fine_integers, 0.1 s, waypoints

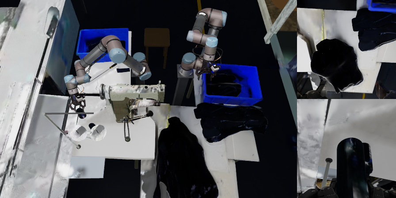R 515 -720 338, 67 21 -71, -31 95 -1, 54. L 372 287 653, 49 -1 -87, 2 100 0, 88. Camera 1272 -132 2087, -45 0 -89, -2 100 1
51457,-71963,33777,-3721,23326,1438,5388,37179,28727,65252,261,26278,-135,8759

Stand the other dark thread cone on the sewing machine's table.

51558,-71693,24096,-3246,23373,1416,1364,37180,28727,65256,261,26277,-135,8760
